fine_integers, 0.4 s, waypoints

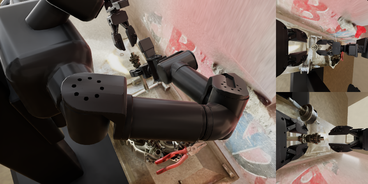R 330 112 135, 0 70 -71, 100 0 0, 40. L 334 208 205, 1 -63 -78, -100 -4 2, 39. Camera -20 -440 905, 30 47 -83, 84 -54 0
32961,11224,13475,-17622,-17622,-7261,4048,33355,20840,20460,18693,-17772,6410,3880

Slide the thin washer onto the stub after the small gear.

32993,11109,13296,-17632,-17617,-7238,0,35176,27820,16362,21986,-18188,3903,3928
